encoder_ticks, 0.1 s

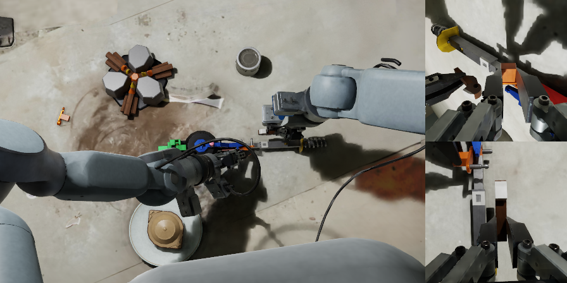R joints -6 47 -81 81 32 -23 -24, 359 -169 48, 1 26 -97, 100 -9 -2, 11. L joints 9 -72 104 -74 39 16 -10, 319 -90 31, 23 -69 -68, 6 71 -70, 15. Camera 117 19 1204, 20 -3 -98, -14 -99 0
1977,2584,1124,2970,2413,1786,1772,11,2155,1234,3234,1207,2489,2228,1937,15

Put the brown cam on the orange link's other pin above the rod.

1977,2608,1128,2952,2420,1779,1771,0,2155,1234,3234,1207,2489,2228,1937,0
